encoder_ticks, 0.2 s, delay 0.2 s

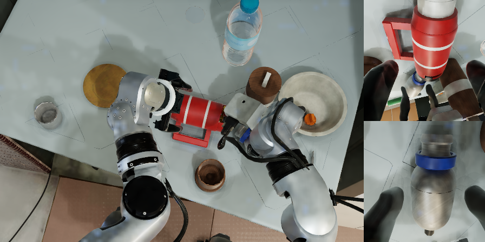R joints -73 -36 68 34 6 59 72, 344 -146 37, 3 8 -100, 88 -48 -1, 55. L joints -92 -24 105 27 -32 37 82, 375 14 88, 20 -39 -90, 96 -11 27, 67. Camera 87 -28 937, 30 4 -95, 15 -99 0
1220,1643,2827,2437,2120,2722,2865,55,1003,1772,3240,2356,1680,2463,2980,67

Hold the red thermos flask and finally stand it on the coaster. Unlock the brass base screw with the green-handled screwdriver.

1364,1331,2632,2139,2228,2663,2837,47,1003,1772,3240,2356,1680,2463,2980,68
